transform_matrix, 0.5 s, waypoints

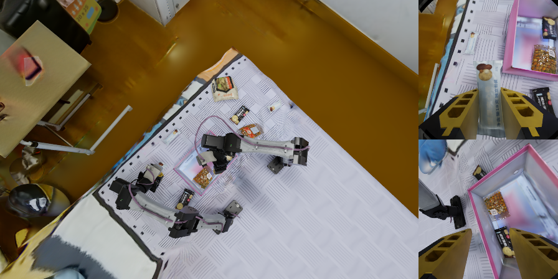R 258 86 177, -17 60 -78, 86 -29 -41, 61. L 425 306 150, 13 -55 -82, -97 -23 0, 29. Camera 281 84 1085, 9 -8 -99, -70 -71 0
right matrix: 0.478 0.862 -0.169 0.258 0.742 -0.293 0.603 0.086 0.471 -0.414 -0.779 0.177; gripper: 0.061
left matrix: 0.192 -0.972 0.135 0.425 -0.798 -0.234 -0.555 0.306 0.571 -0.001 -0.821 0.150; gripper: 0.029

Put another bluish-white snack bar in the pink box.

right matrix: 0.766 0.559 0.317 0.297 0.364 -0.784 0.503 -0.049 0.530 -0.270 -0.804 0.173; gripper: 0.060
left matrix: 0.558 -0.740 0.376 0.387 -0.604 -0.673 -0.427 0.258 0.569 0.011 -0.822 0.167; gripper: 0.024
